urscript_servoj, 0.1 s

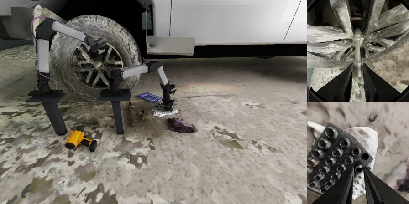R joints -57 177 113 -16 4 6, 253 -646 47, 4 -18 -98, -89 -44 5, 21. L joints -53 108 81 -42 -52 -16, 354 -17 492, 76 29 -58, -15 -78 -60, 22. Camera -878 -454 789, 86 -4 -51, -4 -100 0
servoj([-0.9918, 3.0867, 1.9677, -0.2772, 0.0632, 0.1019]) # right
rq_move(196) # right
servoj([-0.9165, 1.8822, 1.4100, -0.7279, -0.9007, -0.2810]) # left
rq_move(194) # left

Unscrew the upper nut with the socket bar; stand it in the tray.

servoj([-0.9920, 3.0981, 1.9750, -0.2849, 0.0620, 0.1007]) # right
rq_move(255) # right
servoj([-0.9104, 1.8910, 1.4177, -0.7299, -0.9050, -0.2791]) # left
rq_move(255) # left
